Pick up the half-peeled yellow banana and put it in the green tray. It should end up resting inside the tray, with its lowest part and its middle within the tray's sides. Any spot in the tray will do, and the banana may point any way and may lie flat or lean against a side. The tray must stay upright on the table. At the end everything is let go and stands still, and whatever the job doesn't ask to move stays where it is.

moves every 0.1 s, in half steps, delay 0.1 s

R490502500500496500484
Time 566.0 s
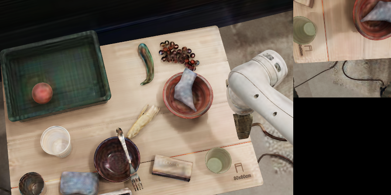C570 R565784343498600502514503401153e594681258

R479504502500494500484
R450510505500486500476
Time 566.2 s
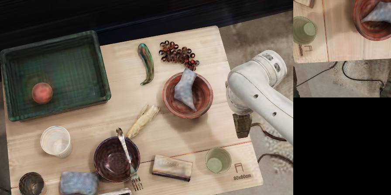C570 R564785343498600502515502401142e594681259

R426514504500478500483
R395522506498470500475
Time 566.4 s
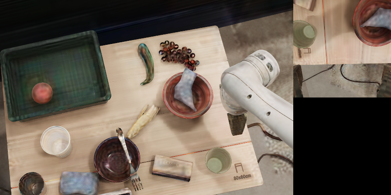C570 R559785343499600502521503402126e593681261

R378526507498468498483
R366528507498468498476
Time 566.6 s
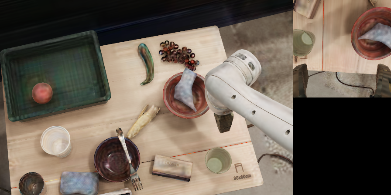C570 R549787344499600502530502405110e590682266

R364528508500468500483
R370530508500466500475
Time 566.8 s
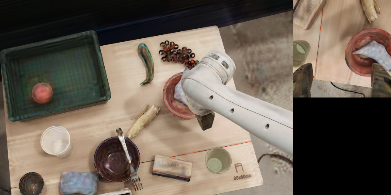C570 R536790345499600502541502409094e585683273

R377532505498466500482
R391538504498468500484
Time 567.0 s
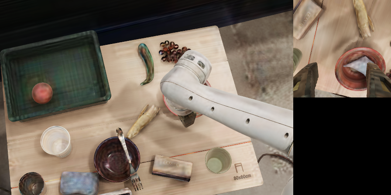C570 R524793346499600502551502414078e580685279

R404542504498468498491
R418548503498468498500
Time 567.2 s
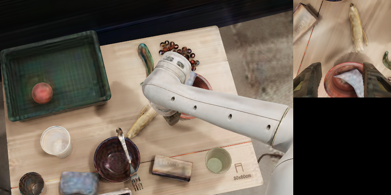C570 R514796346500600501560501420068e575688286

R429552501498468500500
R445560500498476500500
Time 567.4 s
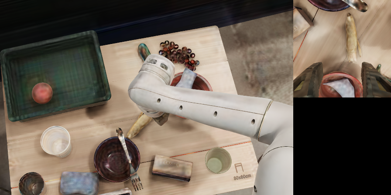C570 R506801347500600501569501428065e571691291

R457566500498484500500
R472568499498490500500
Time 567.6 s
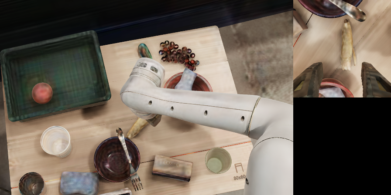C570 R501807347500600501575500433065e568694296

R482568499
R492550498
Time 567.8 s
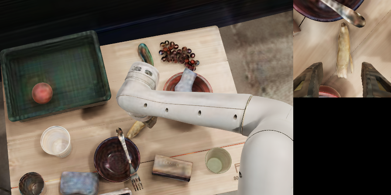C570 R498813347500600501576500435065e566698299

R497534495
R498516498
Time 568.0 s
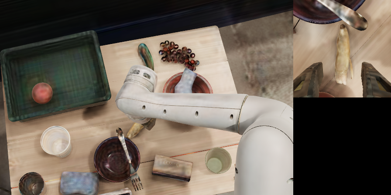C570 R498817347500600500576500436065e565700301

R500508498
hold
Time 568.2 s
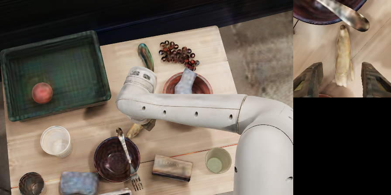C570 R498819347500600500576500436065e565701301

hold
R500512500
R500520500
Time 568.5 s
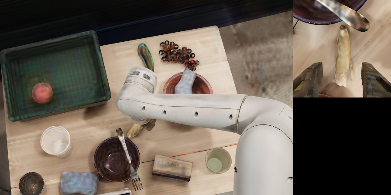C570 R498819347500600500576500436065e565701302

R498536498
R498548498
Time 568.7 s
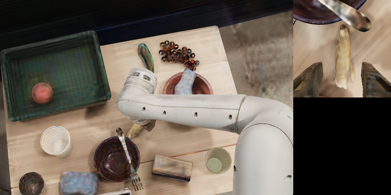C570 R498821347500600501576500436065e564703302

R501546496
R500538498
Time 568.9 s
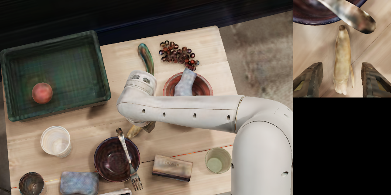C570 R498826347500600501576500436065e564705304

R500528498
R498520498
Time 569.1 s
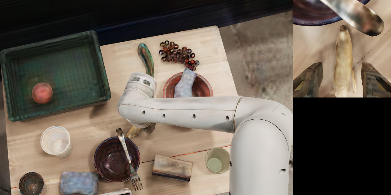C570 R498828347500600500577500436065e564706305

R498510500500498500460
R498506500500498500460
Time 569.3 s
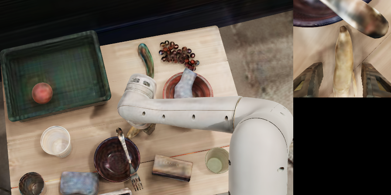C570 R498831347500600500577500436058e563708305

R500502500500500500460
R500502500500500500466
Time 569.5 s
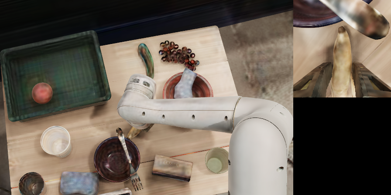C570 R498831347500600500577500436034e563708306

R500502500500500500467
R500502500500500500468
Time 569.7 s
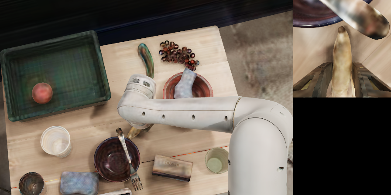C570 R498831347500600500577500436033e563708306

R500502500500500500468
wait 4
R499490504
R500480508
R500452520
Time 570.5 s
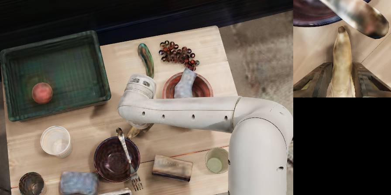C570 R498830347500600500577500436033e563708305

R498428532
R496406542
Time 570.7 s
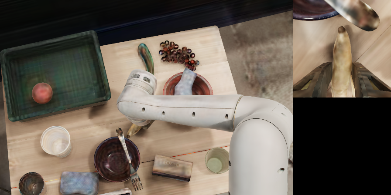C570 R498826349500600500577499436033e563706305

R493396546
R485400548
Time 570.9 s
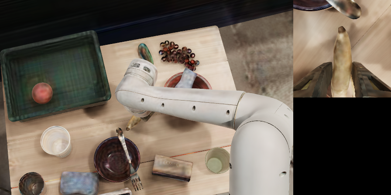C570 R498817353501600499577499436033e563702303

R477410544
R462424539
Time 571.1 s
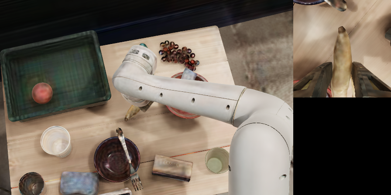C570 R496808358501600500577499436033e561699302

R450434537
R433450532
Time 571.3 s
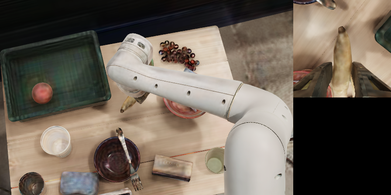C570 R493801362501600500577500436033e558698303

R423460530
R407476527
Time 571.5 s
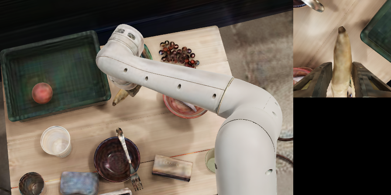C570 R486796366501600501577500436032e552698305

R395488525e406504533
R379496524e390508534
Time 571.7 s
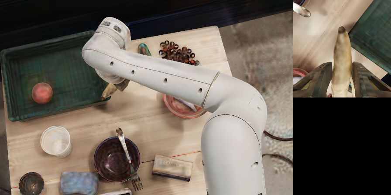C570 R478795369500600500576500435032e544698308

R366496529
R373508522
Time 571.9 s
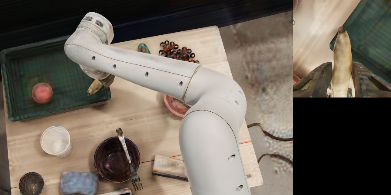C570 R466794373500600501576500435032e534700312

R387518517
R412532514
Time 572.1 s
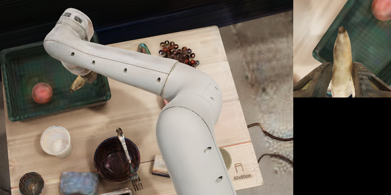C570 R454795376500600501576500436032e523704315

R427542510e422526512
R454552505e443520509
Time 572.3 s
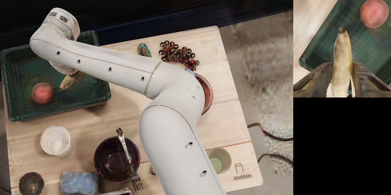C570 R446799377500600501576500436032e515707317

R469552502
R486540499
